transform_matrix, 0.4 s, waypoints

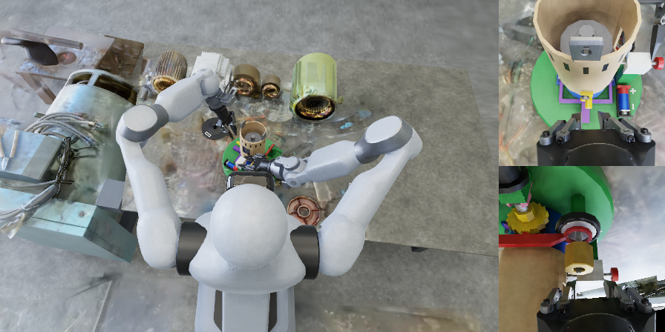R 440 33 164, 44 69 -58, -84 54 1, 40. L 565 74 169, -19 -32 -93, -87 50 0, 25. Camera -170 2 1291, 46 0 -89, 2 -100 1
right matrix: -0.324 -0.840 0.435 0.440 -0.480 0.543 0.689 0.033 -0.815 0.014 -0.579 0.164; gripper: 0.040
left matrix: -0.460 -0.868 -0.188 0.565 -0.807 0.497 -0.320 0.074 0.371 0.004 -0.929 0.169; gripper: 0.025

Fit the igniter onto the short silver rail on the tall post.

right matrix: -0.324 -0.841 0.434 0.441 -0.480 0.542 0.690 0.032 -0.815 0.015 -0.579 0.164; gripper: 0.055
left matrix: -0.460 -0.868 -0.188 0.565 -0.806 0.497 -0.320 0.074 0.371 0.004 -0.929 0.168; gripper: 0.026
